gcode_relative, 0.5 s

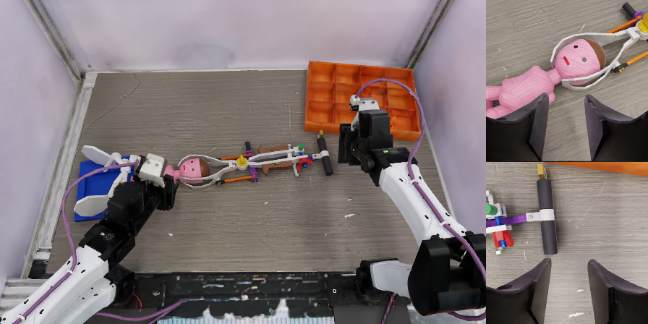R 331 -282 136, 70 0 -71, 0 -100 0, 39. L 256 192 130, 89 -32 -34, -34 -94 0, 37. Camera -162 -9 962, 49 1 -87, -1 -100 -2

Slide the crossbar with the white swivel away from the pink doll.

T1 G91 G1 X-0.4 Y-0.3 Z0.2 A0.0 B0.0 C0.0 S40.2
T2 G91 G1 X0.0 Y0.0 Z0.0 A0.0 B0.0 C0.0 S38.0
